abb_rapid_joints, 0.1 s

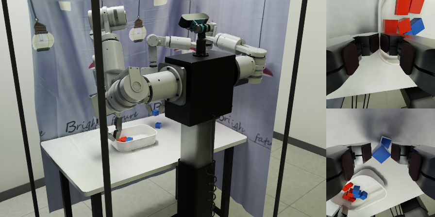R joints 7 89 3 -54 -79 -98 -81, 537 -168 112, -12 4 -99, -72 -69 6, 44. L joints -58 103 -123 99 -3 48 -27, 436 204 63, -10 -12 -99, -13 -98 14, 17. Camera -1034 1085 863, 72 -60 -34, -64 -77 0
T_ROB_R: MoveAbsJ [6.8,89.0,2.9,-54.3,-79.2,-98.4,-80.9], vmax, fine, tool0;
T_ROB_R: g_MoveTo 43.9;
T_ROB_L: MoveAbsJ [-57.9,103.2,-123.4,98.7,-2.6,47.9,-27.0], vmax, fine, tool0;
T_ROB_L: g_MoveTo 16.9;

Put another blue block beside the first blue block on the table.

T_ROB_R: MoveAbsJ [4.5,88.1,2.4,-49.5,-81.5,-98.9,-94.9], vmax, fine, tool0;
T_ROB_R: g_MoveTo 43.1;
T_ROB_L: g_MoveTo 16.3;
